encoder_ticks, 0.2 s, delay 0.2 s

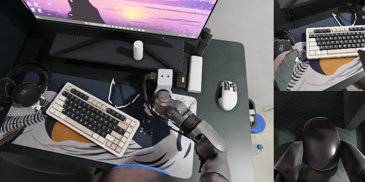R joints -58 -28 49 14 78 25 -51, 402 -58 14, 81 4 -58, 5 -100 -1, 46. L joints 42 67 89 -7 -40 50 -85, 163 338 225, 71 -42 -57, -49 -87 3, 82. Camera 90 11 670, 37 3 -93, 8 -100 0
1389,1732,2609,2207,2936,2332,1473,46,2526,2813,3055,1971,1591,2619,1084,82

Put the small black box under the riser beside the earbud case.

1392,1736,2612,2205,2929,2335,1471,57,2526,2813,3055,1971,1591,2619,1084,82
